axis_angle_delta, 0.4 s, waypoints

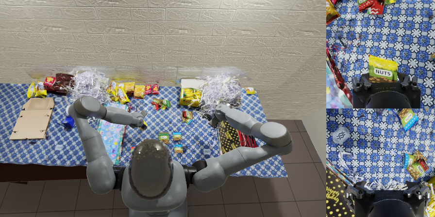R 420 -404 159, 21 6 -98, 70 69 19, 102. L 456 115 77, 28 -3 -96, -63 -76 -16, 73. Camera -90 -27 1339, 48 -3 -88, -4 -100 1

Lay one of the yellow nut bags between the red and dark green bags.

right position: 0.0 0.0 0.0; rotation: 0.49 0.24 -0.84 0.1; gripper: 10.2
left position: -13.4 -4.4 -0.7; rotation: -0.26 0.06 0.96 27.7; gripper: 7.1
